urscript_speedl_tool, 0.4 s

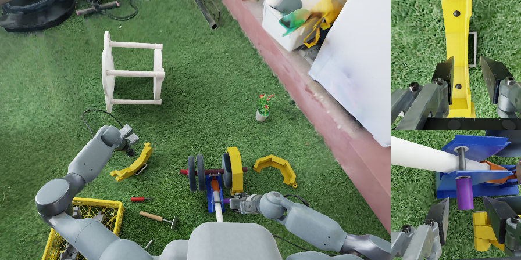R 158 1266 217, -42 89 20, -6 -25 97, 39. L -341 1274 470, 11 99 11, 74 -1 -67, 28. Camera 1472, -1 90 43, 100 1 0

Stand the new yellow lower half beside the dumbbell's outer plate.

speedl(in_tool([0.000, 0.000, 0.000, 0.00, 0.00, 0.00]), a=5) # right
rq_move(155) # right
speedl(in_tool([-0.045, 0.013, 0.114, 0.02, -0.23, 0.00]), a=5) # left
rq_move(188) # left
